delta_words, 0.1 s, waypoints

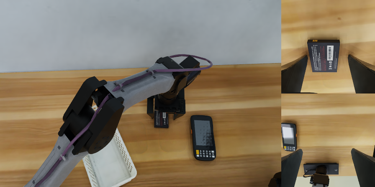R 422 409 372, -3 88 47, 100 0 6, 87. L 103 708 370, 1 98 20, 100 0 -3, 73. Camera 723, 3 84 54, 100 -3 0

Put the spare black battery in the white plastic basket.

R right 0 L left 6 near 3 tipleft 1 close 1
